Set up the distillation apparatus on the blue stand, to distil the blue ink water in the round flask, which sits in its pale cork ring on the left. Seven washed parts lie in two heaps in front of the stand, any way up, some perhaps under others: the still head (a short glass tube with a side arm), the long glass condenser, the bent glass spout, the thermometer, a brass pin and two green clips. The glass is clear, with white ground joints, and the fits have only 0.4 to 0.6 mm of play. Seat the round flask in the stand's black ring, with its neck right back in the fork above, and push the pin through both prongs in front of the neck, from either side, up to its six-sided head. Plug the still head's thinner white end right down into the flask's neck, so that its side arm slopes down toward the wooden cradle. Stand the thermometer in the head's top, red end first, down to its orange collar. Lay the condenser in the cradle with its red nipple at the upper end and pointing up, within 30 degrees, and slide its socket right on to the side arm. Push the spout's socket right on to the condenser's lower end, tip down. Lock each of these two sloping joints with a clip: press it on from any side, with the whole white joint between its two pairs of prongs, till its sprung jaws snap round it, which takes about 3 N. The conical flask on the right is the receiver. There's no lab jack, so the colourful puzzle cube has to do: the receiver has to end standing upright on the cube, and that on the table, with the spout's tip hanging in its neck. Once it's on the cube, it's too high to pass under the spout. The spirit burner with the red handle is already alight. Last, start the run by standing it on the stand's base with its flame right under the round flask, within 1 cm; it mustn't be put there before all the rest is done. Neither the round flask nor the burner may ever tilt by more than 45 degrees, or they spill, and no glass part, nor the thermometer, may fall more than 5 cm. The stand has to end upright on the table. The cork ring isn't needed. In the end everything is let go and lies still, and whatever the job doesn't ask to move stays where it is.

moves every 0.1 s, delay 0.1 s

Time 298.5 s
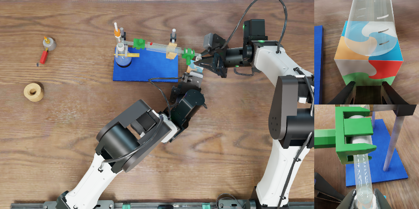C571 R530702356413546515519504598018 L530723349526543586596500472027

hold
R500500500500500500526 L500497496501499500500
R500500500500500500526 L499494492
R500500500500500500519 L498494486
L496493480501499501500
L494491474
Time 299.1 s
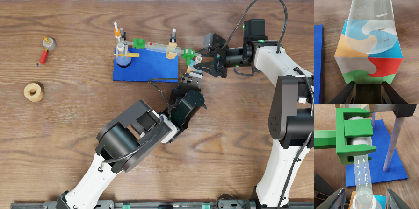C571 R530702356413546515519504598042 L529724348525544586596501471027

L492487472
R501501500 L481485476501498500500
R502501499 L470483480501496500500
R506498500 L460482486499496502513
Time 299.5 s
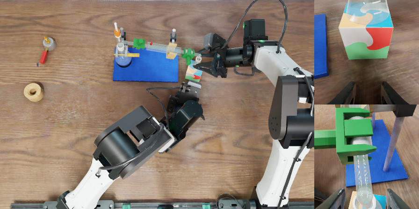C571 R530702356413546515519504598042 L526724340525545586595503470027

R509496501501500500500 L455482491498496503513
R509495503 L459483496497497502507
R510496501503499500500 L460486497497499503500
R511497498 L460488496496501504500
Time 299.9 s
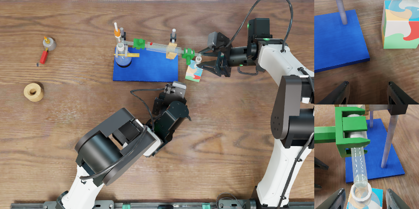C571 R533701356413546516520504598042 L513721338520548585597505475040

R513498498 L456488496496501505500
R510498499 L469489496498501503500
R512499495502500498500 L470489496498502503500
R514501489501501497500 L466491494497502503500
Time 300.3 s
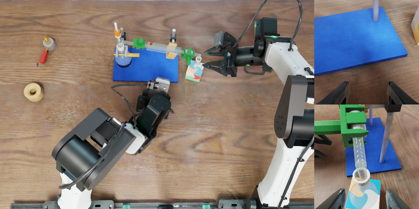C571 R537699355413547516520504598042 L500719339516553583597507477040

R519501485500502495500 L458489495496502504500
R515501485500502495500 L469489496498502503500
R513491485503504493488 L472490495498503502500
R511484483505505491488 L468493493496503502500
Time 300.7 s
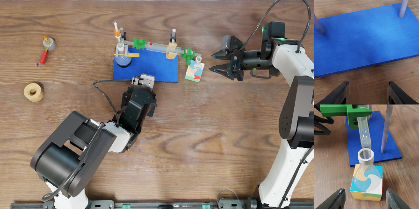C571 R542701353414549517523505597039 L489717340513556582597509478040

R512479482506507490494 L459492493496502503500
R511484488505506492500 L471491495498503502500
R502489484502508492500 L473491494498504501500
R494492479501509491500 L470494493497504501500
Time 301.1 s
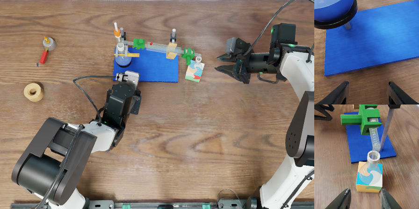C571 R545694349419553526527495596031 L477715341511559580597510479040

R489489472500511490500 L461493494497503501500
R490489479500509493500 L475493494498503501500
R490492481500511495500 L477492496499504501500
R490498481500514496500 L474491500499504500500
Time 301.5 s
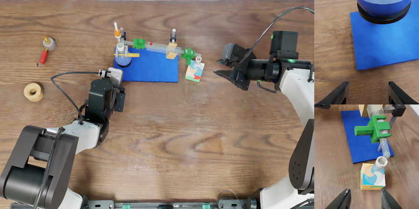C571 R543688344426557535534486593031 L465714341509562578598510480040

R487497475499516496500 L465487505500503500500
R490496480498513498500 L476485506502504500500
R493496483499515500500 L478485511503505500500
R493499483500516502500 L475488512502505499500
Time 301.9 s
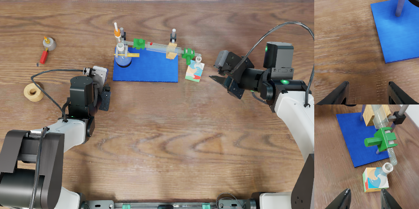C571 R540685338431556546543481588031 L453714342508565575598509481040

R490499478501517503500 L466493513500504499500
R493499483500514503500 L477497509500504500500
R496500485499514505500 L478500507499505500500
R496501486500515506500 L474500507499505499500
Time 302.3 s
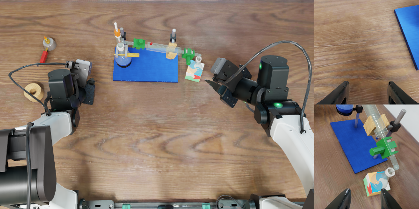C571 R536682333436551557553477581031 L442713346508565575598508482040

R493499483501516508500 L465498510500504499500
R496500486500513507500 L476497508501504499500
R498501488500513508500 L478497508501504499500
R498502488501513510500 L475498508501504498500
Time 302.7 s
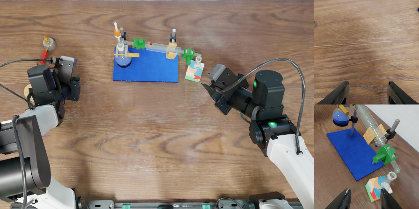C571 R533679329438543566563477574031 L430713349508566574598507483040

R495500485502514511500 L466498510501503498500
R498502488500512509500 L475497507501503498500
R498503489499512510500 L477497508502504498500
R497503489501513511500 L474497509503504498500
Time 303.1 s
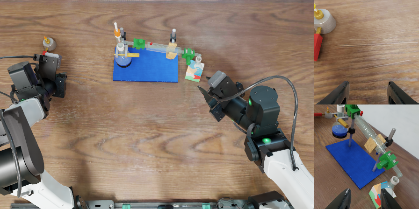C571 R530677326440534572570479568031 L419714352509566574599505484040

R494502486502513513500 L466498511503503498500
R499504490500512510500 L476498507502503498500
R496508490499514511500 L478498510503503498500
R491510490500514512500 L478499512503503498500
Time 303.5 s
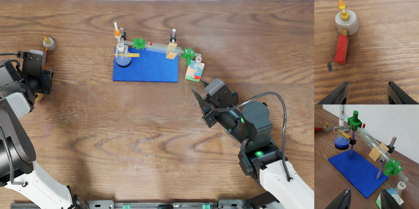C571 R526675322442522578577485562031 L407714355510565576599503485040

R489513489499514512500 L475501512502503498500
R500518495496514508500 L485500506502503498500
R502515496496514508500 L494500508502503499500
R499510495498513509500 L500502510502503499500
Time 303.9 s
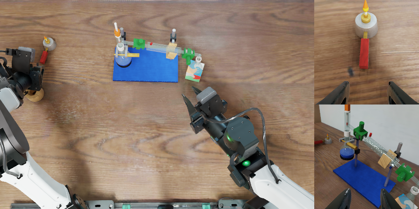C571 R520675319444515581581490558031 L400715358510564576599502485040

R496509494499512509500 L500503512502503499500
R500512495498512507500 L501503510502503499500
R503511496498512506500 L501500510502502499500
R504510496498511505500 L501499510502502500500
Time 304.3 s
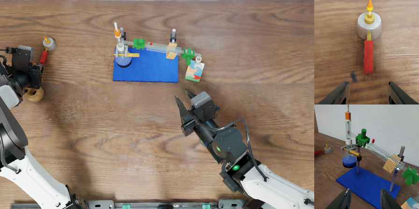C571 R515674317447508585585496553031 L399718361511564576599501485040

R506510497498509504500 L501498508
R508507499498507503500 L502498505
R509503500499506503500 L503497504
R508501499500505503500 L503496504
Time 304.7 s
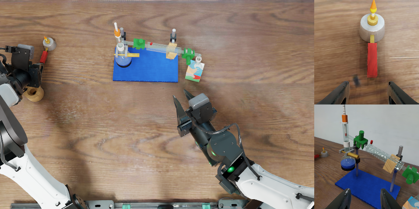C571 R514674317452506587587499549031 L398718362511563577599501485040

R507501499500504502500 L503496503
R506503498499504502500 L503497503
R506504498499503501500 L503497503
R506504498499503501500 L503498502
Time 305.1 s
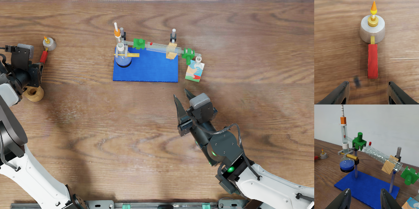C571 R514674317452505588588500548031 L398718362511563577599502485040

R506504498499503501500 L503499501
R506504498499503501500 L503500501
R505504498499503501500 L503500501
R504503498
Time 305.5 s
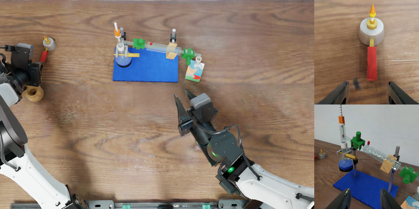C571 R515674317453506588588500547031 L398717363512562577599502484040

R502501498
hold
hold
hold
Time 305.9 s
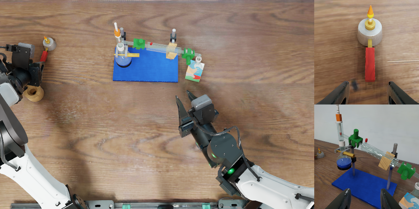C571 R516675317455506589589501545031 L399717363512562577599502483040

hold
L502501501
L504501502500500501500
L504503504
L503506505
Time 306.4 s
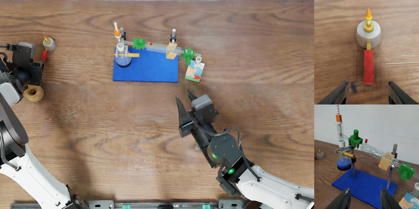C571 R516675317455506589589501545031 L400717364513562578598502482040

L501507505
L499506505
L498505506
L497504506499497501500
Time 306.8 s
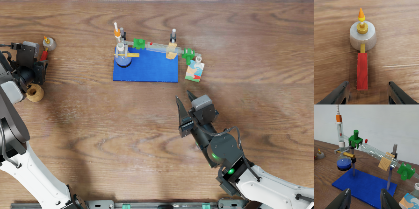C571 R516675317455506589589501545031 L401719366514562578598502481040

L498505506499497501500
L498506506499497501500
L497506505499497501500
L497507505498497500500
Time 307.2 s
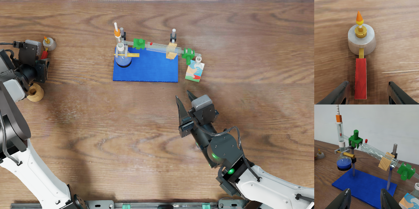C571 R516675317455506589589501545031 L402720368514561578598503480040

L496506506498497500500
L496505506499497500500
L497507505499497500500
L497508505498496500500
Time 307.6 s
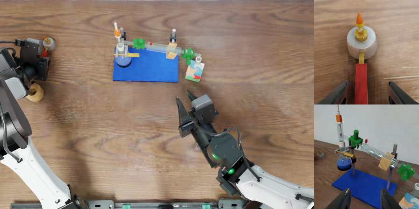C571 R516675317455506589589501545031 L402721370514561578598503480040

L497507505498496501500
L497506505499497501500
L496506506499497501500
L495506505499497500500
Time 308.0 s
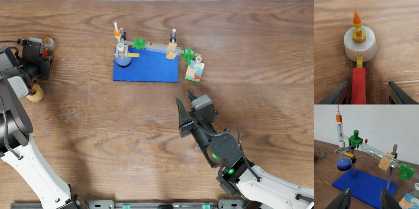C571 R516675317455506589589501545031 L403723372514562578598503480040

L494504502499497499500
L492502498499497499500
L492501498499497499500
L492501498499497499500
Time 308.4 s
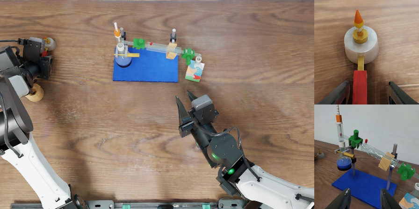C571 R516675317455506589589501545031 L403724373514562578598502481040

L494501498499497499500
L494501498499497499500
L494502497499497499500
L495502498
L495502498
L495502498
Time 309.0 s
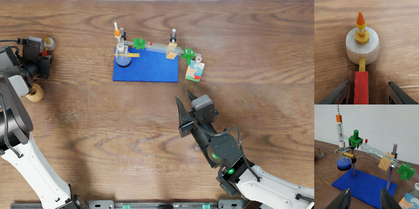C571 R516675317455506589589501545031 L402724373514561578598501482040

L497501498
L498501499
hold
hold
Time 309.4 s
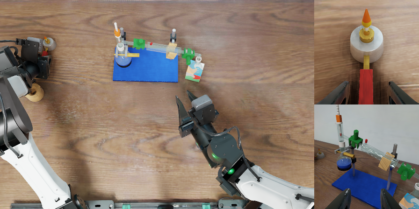C571 R516675317455506589589501545031 L401724372513562578599501483040

hold
hold
L501501499500500500461
L501501499500501500461
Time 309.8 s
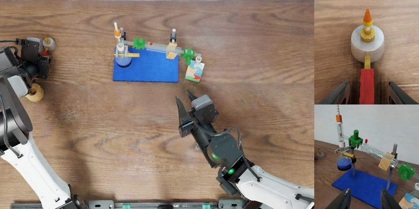C571 R516675317455506589589501545031 L401724372512562578599501483028

L501501499500501500485
L501501499500501500490
L501501499500501500489
L501501499500501500489
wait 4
L500492501502500501490
L499483503503500502490
L499479503503500502490
L499475503503500502490
L503470504503501502490
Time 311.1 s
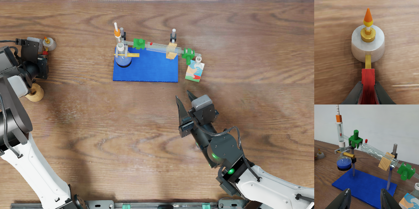C571 R516675317455506589589501545031 L401724372512562578599501483012

L507465505503501502490
L517467501502501502490
L524469497502501502490
L537469496503501503490
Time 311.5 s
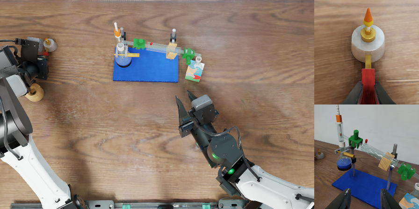C571 R516675317455506589589501545031 L403722370513564576599500483012

L544470497503501503490
L535471501504499503490
L532471500505498502490
L532473496505497502490
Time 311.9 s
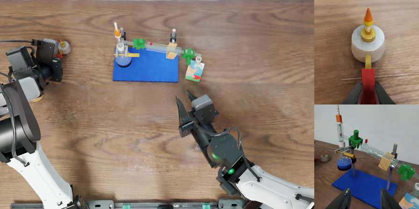C571 R516675317455506589589501545031 L416721368515566574598501479012

L531475495504497502490
L535475493504498501490
L535475492504497501490
L531475491504497501490
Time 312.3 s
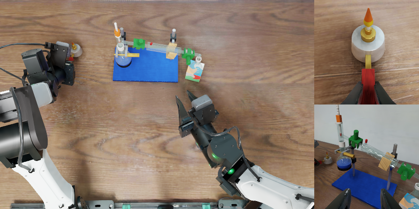C571 R516675317455506589589501545031 L427720363515566573598501479012

L532476490505497501490
L532477487505497501490
L529479487505496501490
L529479485505496501490
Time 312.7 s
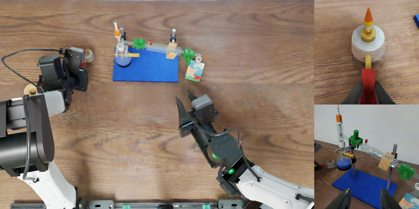C571 R516675317455506589589501545031 L438719358515567573598502478012

L529479482505496501490
L526480483505496501490
L525481482506496500490
L524482479506496500490
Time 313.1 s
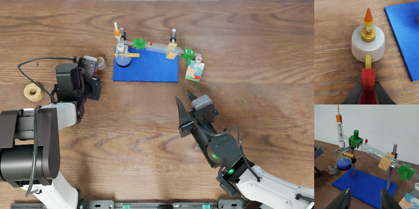C571 R516675317455506589589501545031 L448718350515567573597502478012

L522483479505496500490
L521484478506496499490
L521484476507495499490
L518486476506495499490
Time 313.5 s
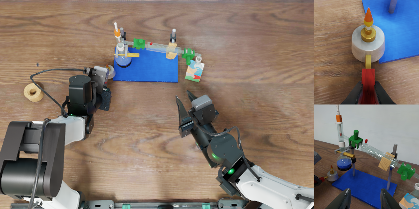C571 R516675317455506589589501545031 L457718341516566573597502477012

L517487474505495499490
L514486473507495498490
L512487476507495498490
L510490481506495498490
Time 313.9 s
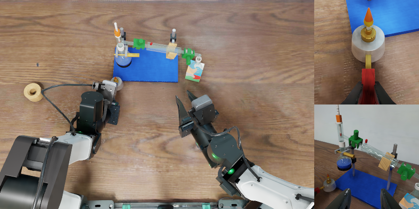C571 R516675317455506589589501545031 L464718330517565574597502477012

L510492485506495498490
L506490492506495498490
L504490503506495499490
L503488513506495499490
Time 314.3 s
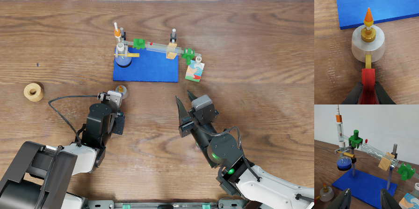C571 R516675317455506589589501545031 L467719325517564575597502477012

L505490516506496499490
L505491517505496499490
L504489518505496499490
L502489516505496499490
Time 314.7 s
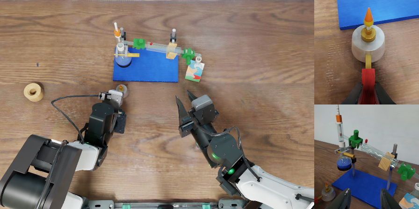C571 R516675317455506589589501545031 L468721326515564576598502479012

L500491515504496499490
L499493515503497499490
L499492515504496499490
L500490514504497498490
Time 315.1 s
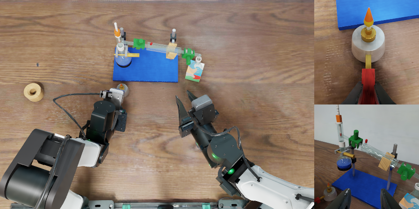C571 R516675317455506589589501545031 L468722328514565575598502479012

L500488512505497498490
L500486513505497498490
L501486512505497498490
L501486512505497498490
